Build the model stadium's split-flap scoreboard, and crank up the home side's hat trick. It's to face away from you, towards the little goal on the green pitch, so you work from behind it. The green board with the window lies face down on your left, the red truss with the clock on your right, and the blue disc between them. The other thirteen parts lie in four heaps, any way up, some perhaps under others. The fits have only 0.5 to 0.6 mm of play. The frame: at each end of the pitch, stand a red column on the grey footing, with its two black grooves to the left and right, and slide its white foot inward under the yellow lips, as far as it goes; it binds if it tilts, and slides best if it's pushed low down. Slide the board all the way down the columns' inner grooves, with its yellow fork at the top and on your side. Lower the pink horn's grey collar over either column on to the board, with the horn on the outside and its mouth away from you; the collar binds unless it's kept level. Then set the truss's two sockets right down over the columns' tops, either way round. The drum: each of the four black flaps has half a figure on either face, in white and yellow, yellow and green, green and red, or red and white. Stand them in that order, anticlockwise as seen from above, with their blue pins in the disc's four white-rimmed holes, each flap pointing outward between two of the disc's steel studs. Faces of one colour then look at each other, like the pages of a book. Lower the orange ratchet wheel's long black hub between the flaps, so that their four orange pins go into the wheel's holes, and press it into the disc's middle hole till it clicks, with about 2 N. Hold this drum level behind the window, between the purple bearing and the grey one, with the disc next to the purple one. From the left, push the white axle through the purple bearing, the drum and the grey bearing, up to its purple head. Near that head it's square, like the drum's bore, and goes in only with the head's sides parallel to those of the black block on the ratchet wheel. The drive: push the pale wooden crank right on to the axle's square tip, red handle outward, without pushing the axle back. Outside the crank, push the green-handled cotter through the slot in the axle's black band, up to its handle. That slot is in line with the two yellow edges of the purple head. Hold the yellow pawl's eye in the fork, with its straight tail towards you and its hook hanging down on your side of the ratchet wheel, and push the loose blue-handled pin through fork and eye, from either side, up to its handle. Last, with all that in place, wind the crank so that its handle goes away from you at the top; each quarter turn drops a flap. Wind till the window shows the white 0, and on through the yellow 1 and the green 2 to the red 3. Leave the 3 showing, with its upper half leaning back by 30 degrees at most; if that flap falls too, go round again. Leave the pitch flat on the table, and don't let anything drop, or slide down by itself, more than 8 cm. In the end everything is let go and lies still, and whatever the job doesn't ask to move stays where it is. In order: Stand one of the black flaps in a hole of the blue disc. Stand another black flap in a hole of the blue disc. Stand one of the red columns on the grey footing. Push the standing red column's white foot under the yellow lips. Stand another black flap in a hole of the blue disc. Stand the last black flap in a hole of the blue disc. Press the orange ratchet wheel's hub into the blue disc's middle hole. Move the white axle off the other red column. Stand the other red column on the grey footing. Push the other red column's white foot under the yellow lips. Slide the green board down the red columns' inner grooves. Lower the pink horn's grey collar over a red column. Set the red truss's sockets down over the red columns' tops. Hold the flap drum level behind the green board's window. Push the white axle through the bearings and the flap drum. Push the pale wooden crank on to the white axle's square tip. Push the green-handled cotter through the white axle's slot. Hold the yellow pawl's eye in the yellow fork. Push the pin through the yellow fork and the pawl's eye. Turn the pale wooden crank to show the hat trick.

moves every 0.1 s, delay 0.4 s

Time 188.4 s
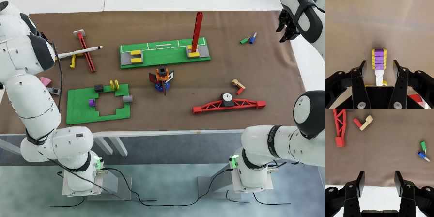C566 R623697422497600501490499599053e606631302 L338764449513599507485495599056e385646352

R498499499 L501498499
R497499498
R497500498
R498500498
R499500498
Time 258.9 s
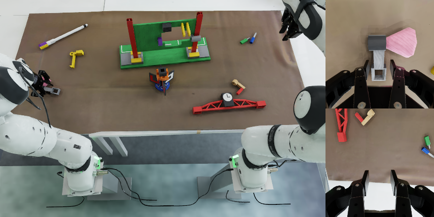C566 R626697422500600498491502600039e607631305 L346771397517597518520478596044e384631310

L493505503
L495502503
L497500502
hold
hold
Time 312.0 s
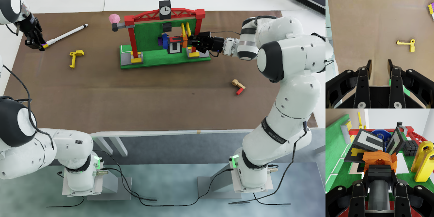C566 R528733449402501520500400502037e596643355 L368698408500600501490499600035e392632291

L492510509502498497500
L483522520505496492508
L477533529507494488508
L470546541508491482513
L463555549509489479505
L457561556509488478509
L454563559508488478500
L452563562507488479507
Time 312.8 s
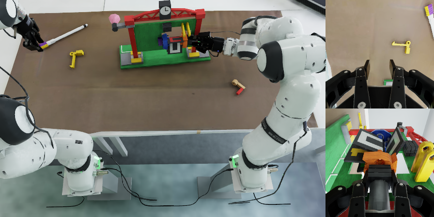C566 R528733449402501520500400502037e596643355 L363703412506600508486493599043e391632293

L450561565507489479500
L447560568507489480500
L445562568506490480500
L443564567505491479500
L442566566505492478500
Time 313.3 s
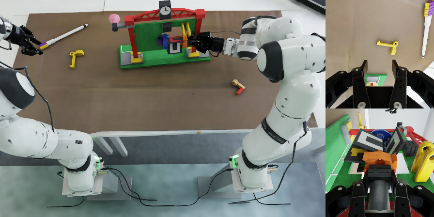C566 R528733449402501520500400502037e596643355 L350724427534591525468486594054e388632312

L443568566505493477500
L445569566505494476500
L450565561505496477500
L455560556506497478500
L465548545505498482500
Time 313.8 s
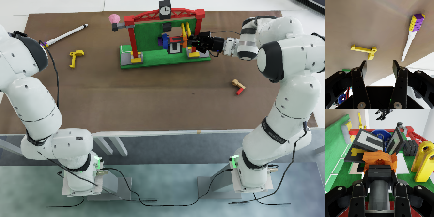C566 R528733449402501520500400502037e596643355 L333743445552575540449489586055e381644347

L474536536504498485500
L484522526502499490500
L491511518502499493500
L495505513502499495500
L497503509502499496500
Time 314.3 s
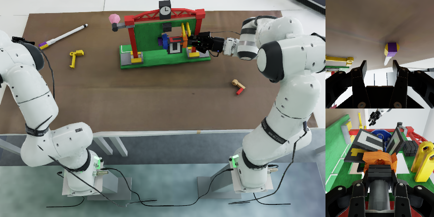C566 R528733449402501520500400502037e596643355 L317763462565558549442497581055e361671366

L497504507502499495500
L498506506502499495500
L497507504502499496500
L497507503501500497500
L498504502
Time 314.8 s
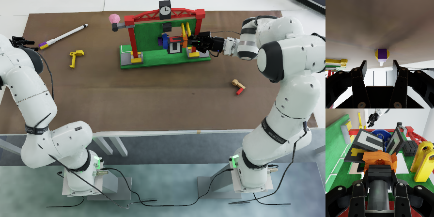C566 R528733449402501520500400502037e596643355 L314765466567556549442499581055e356679368

L499501502
L500498502
L501497501
L501498500
L501499498
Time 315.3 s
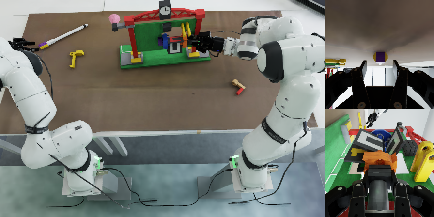C566 R528733449402501520500400502037e596643355 L313767467569552550441500581055e354683368

L502500498
L501500498
L502500498
L501500498
L501500498
L501500498
L501500498
L501499498
L501499499
L501498499
L501498499
L503500500
L505501502
L509505505
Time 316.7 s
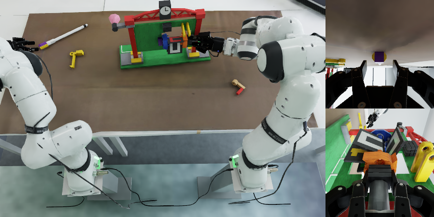C566 R528733449402501520500400502037e596643355 L313767467569552550441500581055e353684368

L511508508
L509508507
L508508508
L506508508
L505507508
L504507508
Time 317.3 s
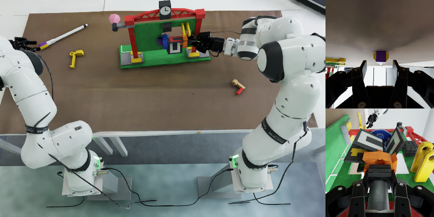C566 R528733449402501520500400502037e596643354 L316768468570552549442501581055e355683368

L504507508
L504507508
L502506507
L501505506
L500504506502498501500
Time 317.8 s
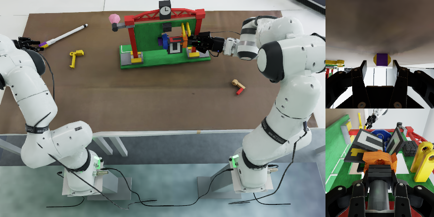C566 R528733449402501520500400502037e596643354 L319770470570552549442502582055e356683369

L499503505502498501500
L498502505502498501500
L498501505502499501500
L498500505503499501500
L497500505503499501500
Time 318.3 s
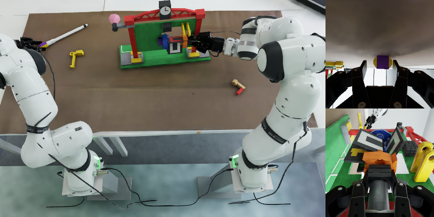C566 R528733449402501520500400502037e596643354 L321771471570552548442502582055e357683370

L498500505
L499501503
hold
hold
hold
L499500500500500500460
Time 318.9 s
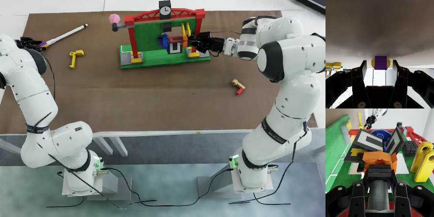C566 R528733449402501520500400502037e596643354 L321771472569552550441500581055e357683370

L499500500500500500460
L499500500500500500460
L499500500500500500462
L499500500500500500466
L499500500500500500466
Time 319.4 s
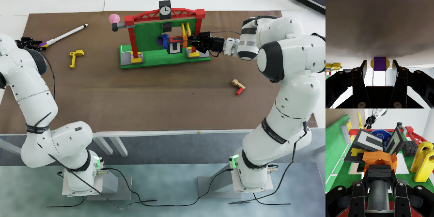C566 R528733449402501520500400502037e596643354 L321772472569552550441499581046e357683370

L499500500500500500466
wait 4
L499497500
L500494500
L504486495501504500490
L507478491503508500490
L517468478507517500490
L524463466509524500490
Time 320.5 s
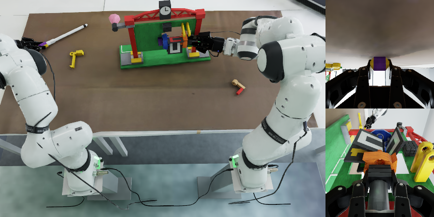C566 R528733449402501520500400502037e596643354 L320772472569552551441499581034e357683370

L533461454514531499490
L539462447519535498490
L547464443524535497490
L552466442528534496490
L560466443532529495490
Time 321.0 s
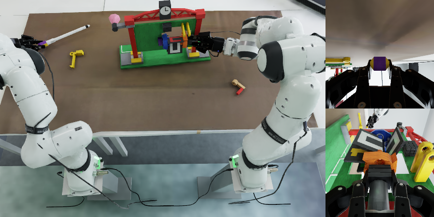C566 R528733449402501520500400502037e596643354 L325764467576548544454492588034e357680368

L567465443535524494490
L574464446537517494490
L580464448539512494490
L586466453539505496490
L589468458540499498490
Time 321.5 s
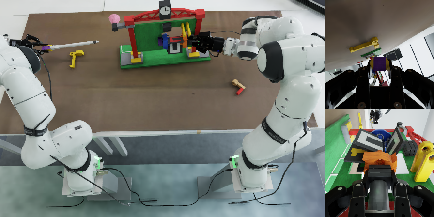C566 R528733449402501520500400502037e596643354 L342752450591534524492458591034e357673364

L591472468539491500490
L593473475538485500490
L593476482535481502490
L592479487533479504490
L583482493528479505490
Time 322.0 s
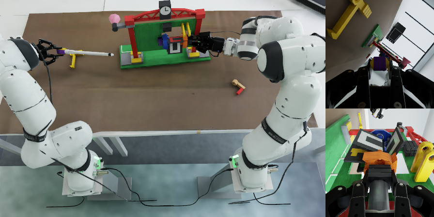C566 R528733449402501520500400502037e596643354 L370741438595517525499418557034e368655355

L574484496524481506490
L554486498517485505490
L537488500512489504490
L518489502507493503490
L505489503505496502490
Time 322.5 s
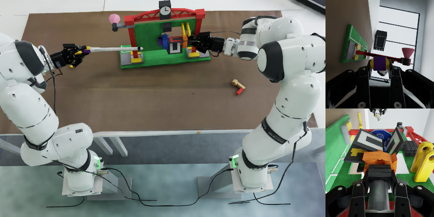C566 R528733449402501520500400502037e596643354 L403735436586503551495401514034e383639340

L499489504503498501490
L498489505
L499490505
L499490505
L499491504
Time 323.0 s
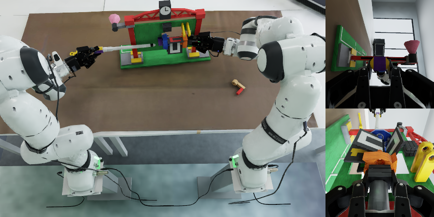C566 R528733449402501520500400502037e596643354 L416734435580501560499400502034e390635332

L500493503
L500496502
hold
hold
hold
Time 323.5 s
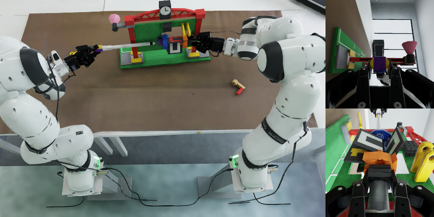C566 R528733449402501520500400502037e596643354 L415733436579500561500400500034e390634331

hold
R499500500 L502501501
R499500501 L504501501
R499501501 L507501501500500500490
R499501502 L509501501
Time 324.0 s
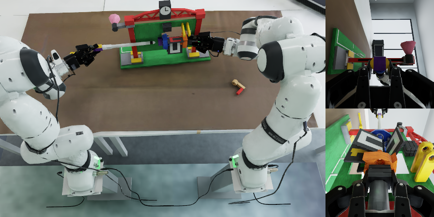C566 R528733449402501520500400502037e596643354 L415732437579499561500400499034e390634331

R499501502 L508501500
R499501502 L506501499
R499500502 L506501499
R499500502 L507501499
R499500502 L509501499
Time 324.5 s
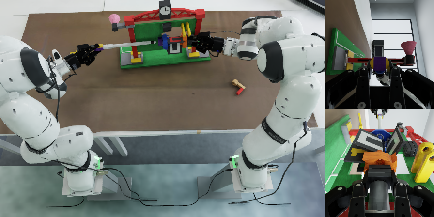C566 R528733448402501520499400502037e596643354 L417732437579499561500400499034e391634331

R499500502 L511501499
R499500502 L511501498
R499500502 L512501498
R499500502 L512501498
R500500502 L510500497
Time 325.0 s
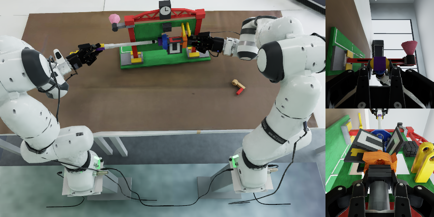C566 R528733448402501520499400502037e596643354 L418732438579499562500400500034e391634331

R500501502 L511500497
L511500497
L510500497
L511499497
L512499498
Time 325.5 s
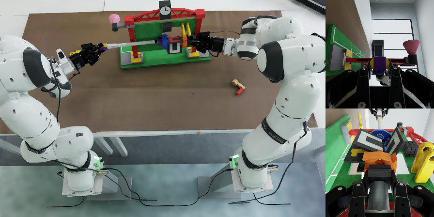C566 R528733449402501520499400502037e596643354 L422732438579499561499400500034e392634331

L511499498
L511499498
L511499497
L510499497
L511499497
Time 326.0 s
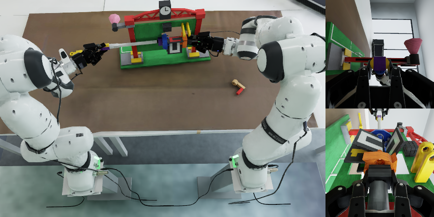C566 R528733449402501520499400502037e596643354 L424732439579500561499400501033e393634331

L512499497
L512499497
L512499497
L512499497
L512499497
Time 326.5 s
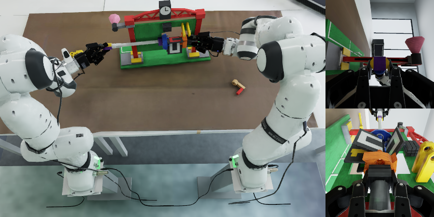C566 R528733449402501520499400502037e596643355 L427732439579500561499400501033e394634331

L512499497
L512499497503500502490
L512499497503500502490
L512499497
L512500497
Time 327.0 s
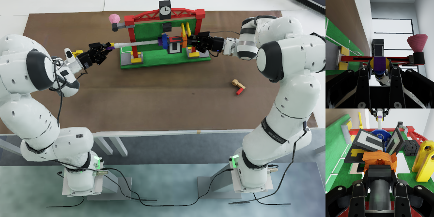C566 R528733449402501520499400502037e596643355 L431732439579500561499400501033e395634331

L511499497
L512499498
L512499498
L511499497
L512499497
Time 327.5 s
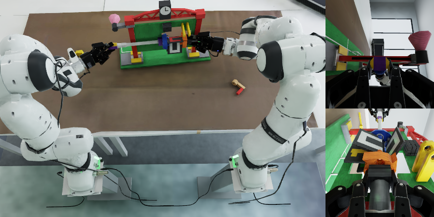C566 R528733449402501520499400502037e596643355 L434732440579499562499400500033e395634331

L512499497
L511500497
L512499498
L512499498
L512499498
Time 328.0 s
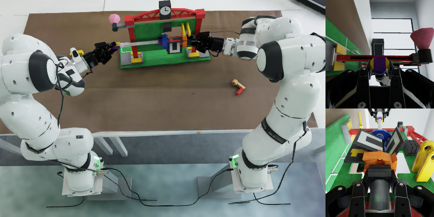C566 R528733449402501520499400502037e596643355 L437732440579499562499400500033e396634331

L512499498
L512499498
L511499498
L511499498
L512499499
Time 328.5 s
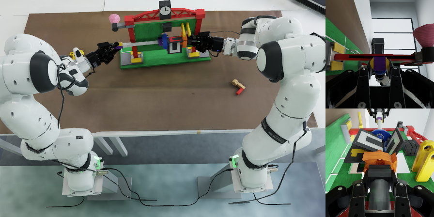C566 R528733449402501520499400502037e596643355 L441732441579500562499400500033e397634331

L511499499
L511499499
L510499499
L508499499
L506499499
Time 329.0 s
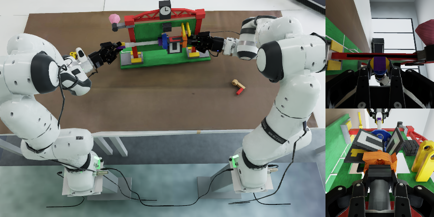C566 R528733449402501520500400502037e596643355 L444732441579499562499400500033e398634331

L504499499
L504499499
L503499499
L502499499
hold
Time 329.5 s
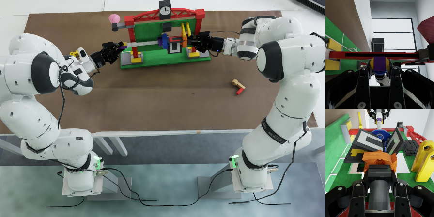C566 R528733449402501520500400502037e596643355 L446732441579499562499400500033e399634331

hold
hold
hold
hold
hold
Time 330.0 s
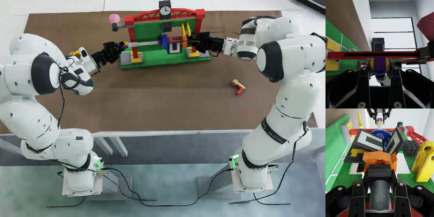C566 R528733449402501520500400502037e596643355 L447732441579500562501400498033e399634330

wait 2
L500501499
L502501499
L504500499
L507500499
L509500500
L512500500
L513500500
L514500501
L514500501
L514500501
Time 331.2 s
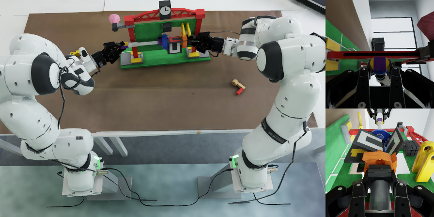C566 R528733449402501520500400502037e596643355 L448732441579499561501400498033e399634330

L515500501
L515500502
L515500502500501500490
L517500502
R497499499 L519500502
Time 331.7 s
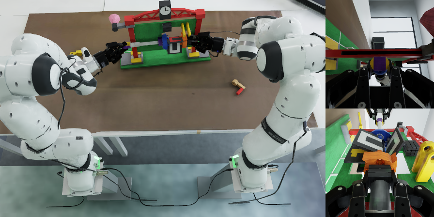C566 R528733449402501520500400502037e596643355 L451732441579499561501400498033e400634330

R497499499 L520500502
R497499499 L522500503
R498499499 L522500503
R498499500 L521500504
L518500505
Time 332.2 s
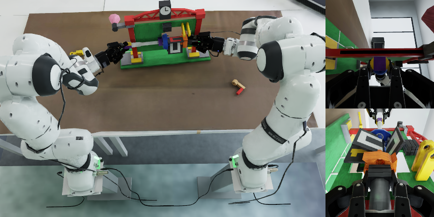C566 R528733449402501521500400502037e596643355 L452732441579499562500400498033e400634330

L517501506
L517501506
L519501506
L521501506
L521501505
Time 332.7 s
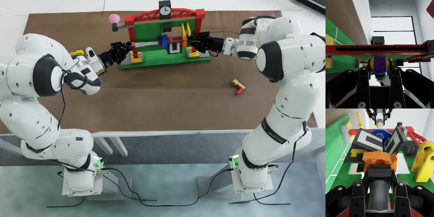C566 R528733449402501520500400501037e596643355 L456732440579499561500400498033e401634330

L522502505
L523502505
R499501499 L523502505
R498501498 L524502505
R498501498 L526502505
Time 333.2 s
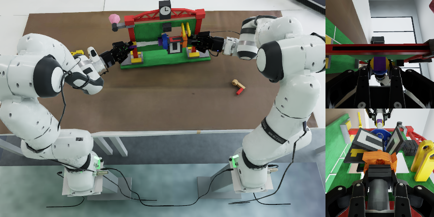C566 R528733449402500520500400501037e596643355 L458731441579499562500400499033e402634330

R498501498 L525502505
L524502506
L523502507
L523502507
L525502507
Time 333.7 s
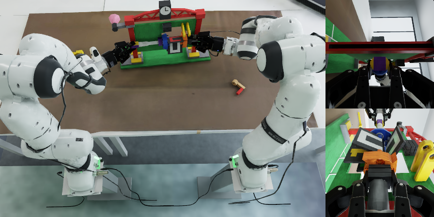C566 R528733449402500520500400501037e596643355 L461731441579500562501400499033e402634330

L527503507
R499501499 L527503507
R498502498 L528503507
R498501498 L529503507
R498501498 L530503507
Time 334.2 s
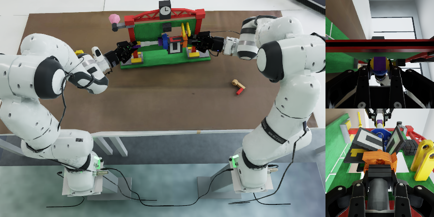C566 R528733449402500521500400501037e596643355 L463731441578500562501400499033e403634330

R498501498 L532503507
R498501498 L533503507
R498501498 L533502507
L531502507
L529503507
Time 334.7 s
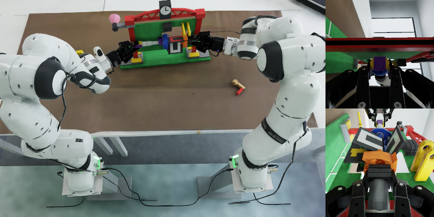C566 R528733449402500521500400502037e596643355 L465731442578500563501400499034e403634330

L527503507
L527502507
L527502507
L525502507
L526502507
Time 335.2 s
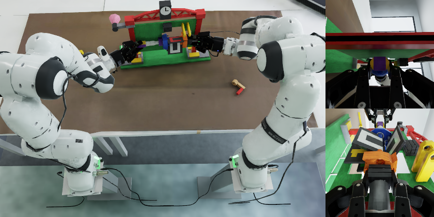C566 R528733449402501520500400502037e596643355 L470731442578501562502400499034e404634331

L526502507
L526502507
L526502507
L527502506
L528502506
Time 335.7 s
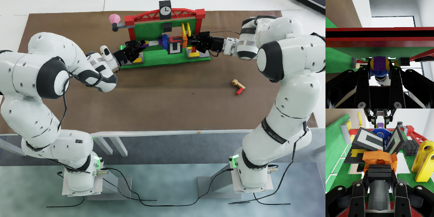C566 R528733449402501520500400502037e596643355 L473731443579501562502400499034e405634332

L530502506
L532501506
L532501505
L532501505501503498490
L533500504501503498490
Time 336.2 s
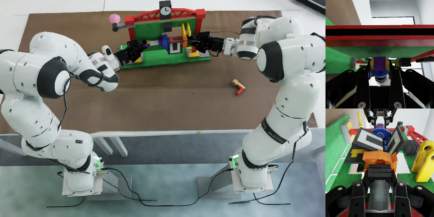C566 R528733449402501520499400502037e596643355 L475732443578501562502400499033e406635333

L532500504501503499490
L530500504501503499490
L526500503501503499490
L522500503
L521500503
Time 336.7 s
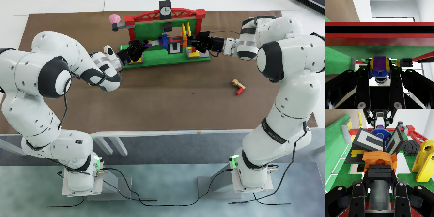C566 R528733449402501520499400502037e596643355 L477732444578501563501400500034e406635334

L520500503
L519500503
L513500502
L508499501
L507499501
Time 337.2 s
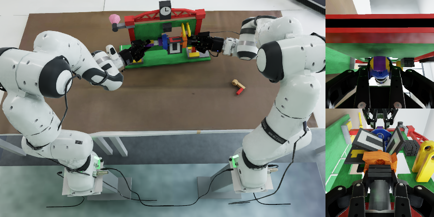C566 R528733449402501520499400502037e596643355 L480732444579501562501400500034e407636335

L507499501
R500499500500499500490 L505500500
R499499500 L502500500
L504500500
L505499500
L506499500499500499490
L507499499
L508499499497501498490
L508498499495501498490
L507498499496501498490
L506498499497501499490
L504498499501501499490
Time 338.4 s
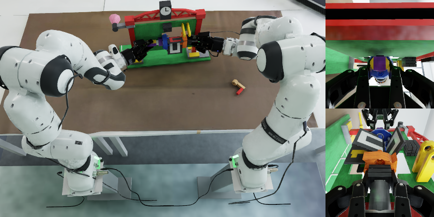C566 R528733449402501520499400502037e596643355 L483732445579501561501400499033e407636336

L504498499505501499490
L504498499506501499490
L504498499508501499490
L503498498505501499490
L502498498502501499490
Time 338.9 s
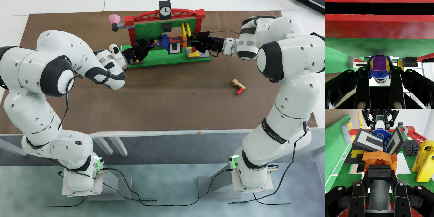C566 R528733449402501520499400502037e596643355 L484732445579501561501400501033e408636336

L502498498499501499490
L502498498497501498490
L502498498497501498490
L502498498497501499490
L502498498
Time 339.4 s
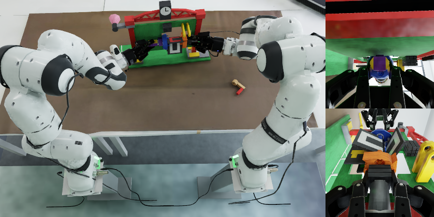C566 R528733449402501520499400502037e596643355 L484732445579499561502400497033e408637337

L502498498
L501498498
L500498498
L500498498
L499498498
L499498498
